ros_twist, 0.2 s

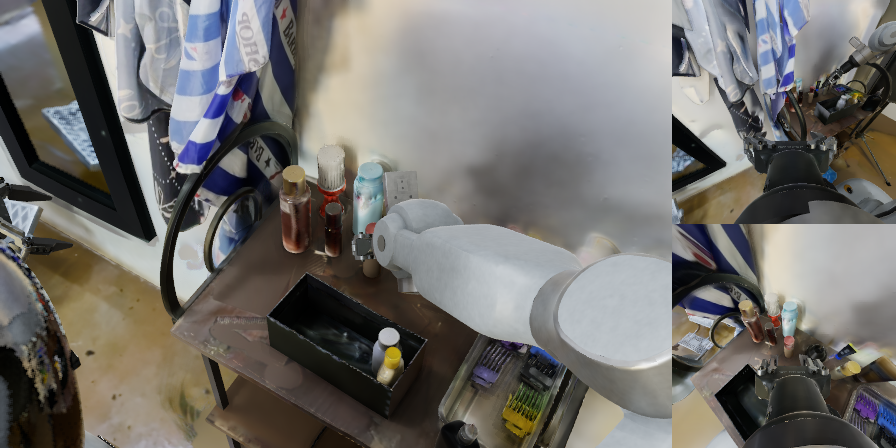R 587 93 143, 45 42 -79, 66 -75 -3, 49. L 300 458 233, 75 -31 -59, -39 -92 -3, 102. Camera 17 -229 947, 54 38 -75, 58 -82 0

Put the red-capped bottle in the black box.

right_twist: {linear: {x: 0.092, y: 0.088, z: 0.006}, angular: {x: 0.04, y: -0.15, z: 0.33}}
right_gripper: {position: 0.050}
left_twist: {linear: {x: 0.000, y: 0.000, z: 0.000}, angular: {x: 0.00, y: 0.00, z: 0.00}}
left_gripper: {position: 0.102}
